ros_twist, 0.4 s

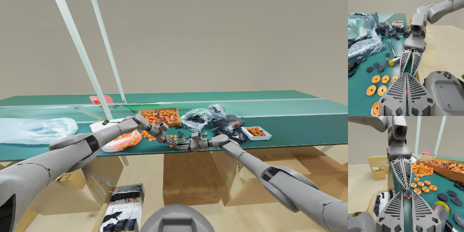R 572 -2 17, 24 88 -40, 97 -26 0, 27. L 572 14 41, 2 -74 -67, -100 -3 0, 0. Base. Camera 50 24 638, 84 0 -54, 0 -100 0

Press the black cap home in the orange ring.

right_twist: {linear: {x: -0.001, y: 0.001, z: -0.001}, angular: {x: 0.00, y: 0.01, z: 0.00}}
right_gripper: {position: 0.021}
left_twist: {linear: {x: 0.004, y: -0.010, z: -0.011}, angular: {x: 0.00, y: 0.00, z: 0.01}}
left_gripper: {position: 0.000}
cmd_vel: {linear: {x: 0.000, y: 0.000}, angular: {z: 0.000}}
